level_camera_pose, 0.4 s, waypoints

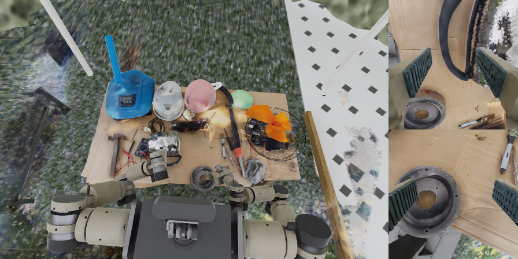R 123 1198 347, -21 84 49, 93 2 37, 76. L -158 1181 394, -1 97 24, 0 -24 97, 50. Camera 1326, 1 89 45, 100 -1 0
R531799337479584549593502537076 L460795348499597524500476597050

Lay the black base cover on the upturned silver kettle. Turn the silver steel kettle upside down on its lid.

R528807336477582552591500541076 L463802345497597525484475596050
